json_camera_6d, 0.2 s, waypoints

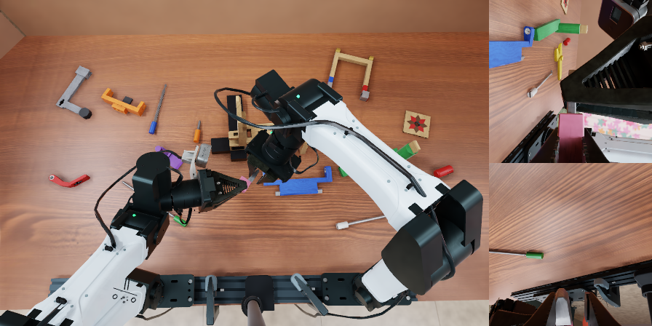R 27 29 649, -37 54 76, 78 62 -6, 21. L -9 49 637, 95 -12 29, 23 -36 -91, 13. Camera 787, 0 -31 -95
{"right": {"position": [0.027, 0.029, 0.649], "rotation": [0.502, -0.573, 0.648, 0.783, 0.620, -0.058], "gripper": 0.021}, "left": {"position": [-0.009, 0.049, 0.637], "rotation": [-0.209, -0.927, 0.311, 0.228, -0.355, -0.907], "gripper": 0.013}}

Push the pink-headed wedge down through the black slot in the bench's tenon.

{"right": {"position": [0.038, 0.014, 0.613], "rotation": [0.481, -0.642, 0.597, 0.809, 0.588, -0.020], "gripper": 0.022}, "left": {"position": [-0.022, 0.043, 0.643], "rotation": [-0.278, -0.843, 0.460, 0.248, -0.526, -0.814], "gripper": 0.000}}
